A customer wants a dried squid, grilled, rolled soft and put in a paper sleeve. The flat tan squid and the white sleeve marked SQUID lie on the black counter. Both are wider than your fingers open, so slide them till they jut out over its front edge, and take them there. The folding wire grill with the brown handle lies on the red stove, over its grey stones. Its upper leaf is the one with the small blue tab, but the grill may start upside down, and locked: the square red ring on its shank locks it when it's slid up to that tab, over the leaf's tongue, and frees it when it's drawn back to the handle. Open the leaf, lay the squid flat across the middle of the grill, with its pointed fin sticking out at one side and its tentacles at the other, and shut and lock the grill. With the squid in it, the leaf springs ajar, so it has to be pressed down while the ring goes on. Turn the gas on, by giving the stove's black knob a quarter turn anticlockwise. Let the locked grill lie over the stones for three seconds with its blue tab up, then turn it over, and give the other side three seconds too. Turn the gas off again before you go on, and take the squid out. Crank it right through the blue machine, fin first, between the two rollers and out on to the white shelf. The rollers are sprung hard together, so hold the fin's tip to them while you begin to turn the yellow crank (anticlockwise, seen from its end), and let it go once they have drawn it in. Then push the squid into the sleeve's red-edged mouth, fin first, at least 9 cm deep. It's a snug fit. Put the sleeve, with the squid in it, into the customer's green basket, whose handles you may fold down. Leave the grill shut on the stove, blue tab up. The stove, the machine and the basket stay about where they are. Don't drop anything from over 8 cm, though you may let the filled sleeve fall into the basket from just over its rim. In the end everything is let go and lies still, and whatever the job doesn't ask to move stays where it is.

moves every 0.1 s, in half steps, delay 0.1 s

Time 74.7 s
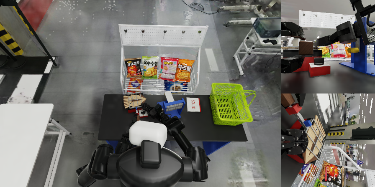C558 R493803409428524565567499574000e582778291 L486806386531496595501600503042e411774266

R504518496 L460500476
R504518496 L446498469
R504502496 L432502500498502502481
R504488496 L425504534498504502481
R499468488492494495534 L417496559500504502486
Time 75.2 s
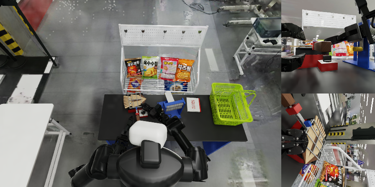C558 R493802409428526564567500575000e584777293 L472807384533498594501600502029e402767265

R494454479489486493534 L420498565498504502494
R485456463483474484529 L429494558500502504500
R478470448478466478513 L442496547502502504500
R479476460486472481505 L463498531
R486482479493482487500 L474496522
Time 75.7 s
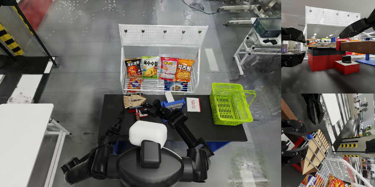C558 R489796399421545542550506587033e589772301 L457808396536500593500600500024e394762272

R493494489497492494500 L489496511
R498496498 L493496507
L498496504
L498496504
L498496504
L498496504
L498496504
L498498504
hold
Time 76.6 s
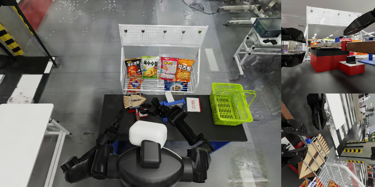C558 R488795397421548539547506588034e589770305 L456807397536500593500600500024e394762274

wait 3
R492508501502500500500 L505498510
R484514505504498502500 L510498521
R471522510 L517500534
R465526513 L519502540
R469516511 L520498544
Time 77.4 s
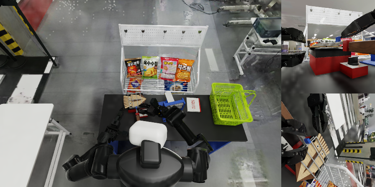C558 R484799399420547539546505589034e587771306 L458807404536500593499600500024e396764277

R479510510 L520500544
R489506507 L517500534
R496502502 L512500523
R498498502500500500480 L507502511498500500476
R498498502500500500481 L504502502498500500476
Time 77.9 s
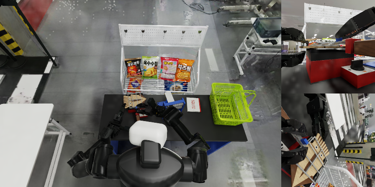C558 R481800400420547539546505589031e584771308 L461807412536500593499600500017e400768282

R498498502500500500485 L502500498500500498483
R498500500500500500493 L502502498500500498495
L502502498500502500495
L502502498498502500495
hold
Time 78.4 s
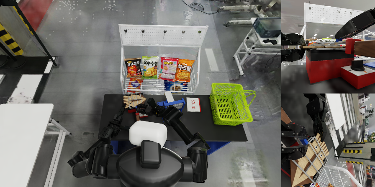C558 R481800400420547539546505589019e584771308 L461807412536500593500600500005e400768282

R500494502496502500506
R498488502492502499500
R497472506484500499500
R497458512476498496500
R496442522468500495500
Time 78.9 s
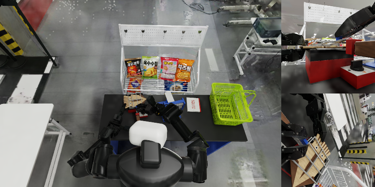C558 R481797400422554532546515587020e580767315 L461807412536500593500600500005e400768282

R496434528464500495500
R495436532466500497500
R495442536468502497500
R495454532474502496500e476420570
R496462528480502496500e487424557
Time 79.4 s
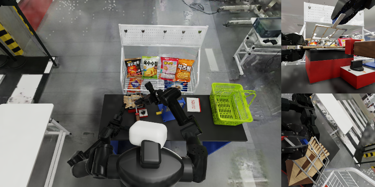C558 R480785406425564514548539579020e570754333 L461807412536500593500600500005e400768282

R500478518486500497500
R499486514492500499500
R499494506
hold
hold
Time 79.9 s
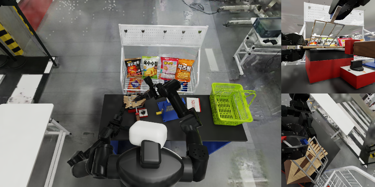C558 R480782408425566509548544576019e569744340 L461807411536500593500600500005e399767282

hold
L499494490502498500495
L496486480
L477484470502496500495
Re516486505 L456484470502494500495
Re519482508 L435490464502490500495
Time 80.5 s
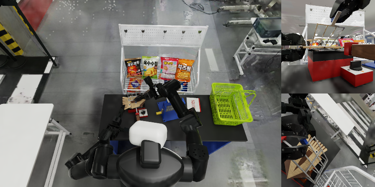C558 R479781408425565509548544576019e569744340 L456806406534500594500600500005e396764277

R506502505 L421490461502488500495
L413492456500486500495
L412488454502484500495
Re516484505 L414490452502484500495
Re520480506 L412492450500482500495
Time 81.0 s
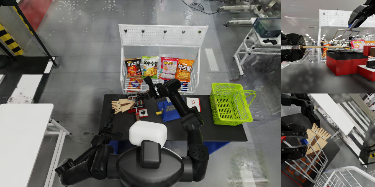C558 R479781408425565509548545576019e572742341 L434804394521499598500600501005e388753267

R506502503 L422474449500482500495
L438456448500484500495
R502506496504500500500 L476438454499494490495
R503510492510500501500e529508488 L503432460496500478495
R504526482520500504500e551532468 L522446474491506463495
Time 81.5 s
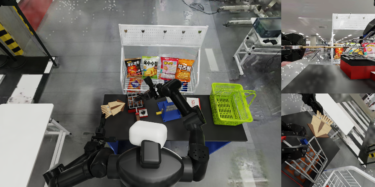C558 R480782408425565512548542577019e577743339 L422793382510501599508600498005e381740259

R506540474528500502500 L530466483488512453495
R503558462534498505500 L527474488488512451495
R501560460540498507500 L525476492488510451495
R503566462538498505500 L523480492486510451495
R501564464534498505500 L523480492488510451495
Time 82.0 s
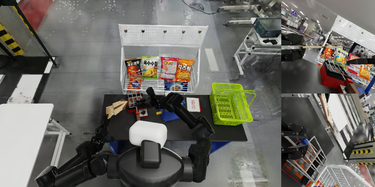C558 R481793404422553533547515587019e590754325 L432787378524507597551584481005e379732255

R498552472528498504500 L523480492488510453495
R498546476522498504500 L525480492486510453495
R499530486514498503500 L527478492484510450495
R501524490506500501500 L527482492482510450495
R500512496502500500515 L529482492482508452495
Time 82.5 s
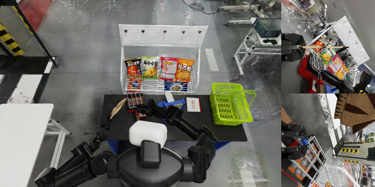C558 R481801401420544542546500589019e595761315 L440783375538507592580548464005e380732254

R500508496500500500515 L531480493480508452495e502506498
R502504498500500500513 L535478491478510452495
R500504496500500500506 L531476491478510452495
R500504496 L535480489476512454495
R500504498 L535482489476510456495
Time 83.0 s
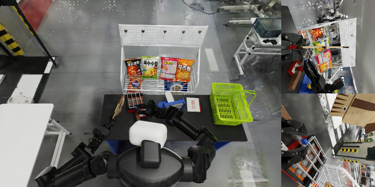C558 R481802400420543542546500589033e596761314 L448779372549508587587500451005e379731255

R509494493 L535480489474510456495e496492502
R517488489 L535482487472512455495e496490500
R538476481 L533476491472510457495
R553468472 L537478491472512457495
R568464458523498494491 L543476488472512457495
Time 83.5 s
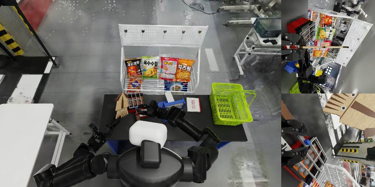C558 R488797397420543541546500589033e603758308 L457775369561507579571452449005e377728258

R573462446543496488491 L545480488469512459495
R577466426552496482493e586458407 L555478489469512459495
R580464417556498479500e583442403 L563478489469512459495e496504524
R582462415556500477500 L575480487469514461495e495512536
R582462417556500475500 L581478489471512463495
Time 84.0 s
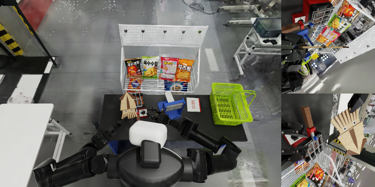C558 R510785382427530561542449576026e623743290 L472771365571505570541416464005e376729264

R582466415555502471500 L596480486475510468495
R582470415555504469500 L602484485476510472495
R580466415553504468500 L608486487478510476495
R582470415551506466500 L605480495484506479495
R575472422547508466500 L605480495486506481495
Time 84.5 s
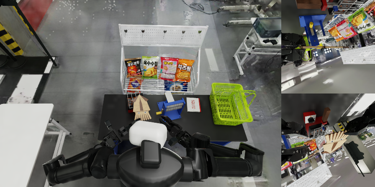C558 R532773364437511577523408532026e634717278 L498770361577504563518403483005e382744269

R571476426541510467500 L605484495485506483495
R557480441532510473500 L601484495487504485495
R544488452524508478500 L599486493487504485495
R529492468515506485500 L587488494487506487495
R518498477509504491500 L575490494489506489495
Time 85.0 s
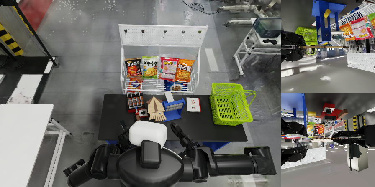C558 R546767351444500583502400502026e635703277 L523769359581503559505400497005e400766266

R507498489 L550490498495502492495e555536495
R503504494 L532492499497502494495e539524491
L512496503
L502496504
L500494504
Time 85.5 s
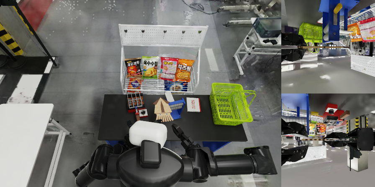C558 R547767350445499583500400499026e635702277 L530768358582501557501400501005e409773266

L500494504
L502494502
L502496502
hold
hold
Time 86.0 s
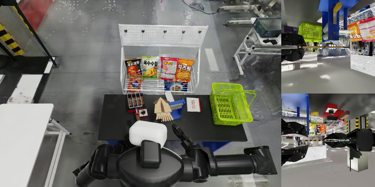C558 R547767349445500583500400499026e635703277 L530768359582501557501400500005e409773266

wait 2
R497502512
R492504523
R481498536
R474496542
R472492544
R472492546
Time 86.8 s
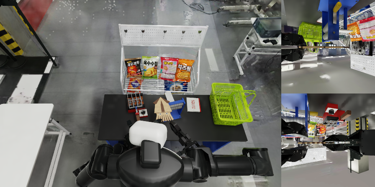C558 R543769357445501583499400501026e635709276 L530768359582501557501400500005e409773266

R477492536
R484490525
R493494513500500500475
R497494506500500500475
R498494502502500502483
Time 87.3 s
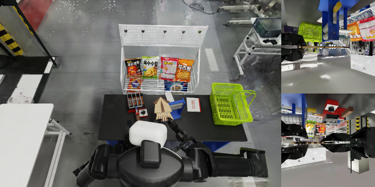C558 R540768362445501584500400500005e635715276 L530768359582501557501400501005e409773266

R498496502
hold
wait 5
L500500498500500500519
L500500498500500500519
L500500498500500500516
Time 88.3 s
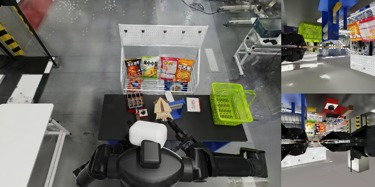C558 R540768363445500583500400500005e635715276 L530767359582500557501400500016e409773266

L498506502500498502508
L498506502
L498508502
L498508502
L498508502
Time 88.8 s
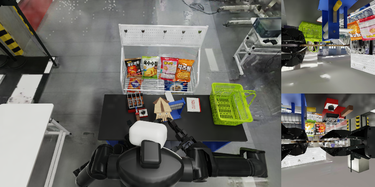C558 R540768363445500583500400500005e635712276 L530767358582500557501400499023e410773266

R514500497 L498508502
R527500494498498500496 L498508502
R555502487498494496496 L498506502
R578498481500492496496 L498504502
R595508464498492496496
R601514449496490496496
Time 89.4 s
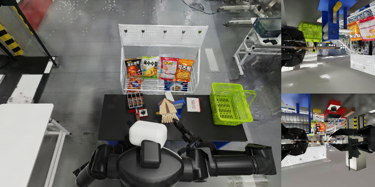C558 R554766358440498580502400499005e634698278 L530767358582501558501400500023e409773267

R600530438495488494496 L497510508505502506514
R598538432495488494496 L497516512511506513514
R574564454494492495496 L492528527525512530511
R552586480494498495496 L489540539536516543505
R526580498 L481550555548522552500
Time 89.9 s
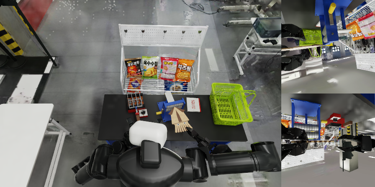C558 R574777346434502575499400502005e633691278 L530774362585509551520403483037e406771276

R515570507 L483556557555530555500
R509550507 L478556564559534555500
R506532503 L481556561557536555500
R504516500 L480556563560536553500e504474589
R502506498 L483554561560538551500e513476581
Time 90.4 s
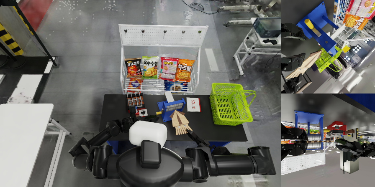C558 R576788347434503575499400502005e635703277 L525790375589532533545446429037e401764300

R500504498 L487548555552538543500
L490544549549538538500
L491540539539532532500
L493530530532528525500
L496520520521518516500
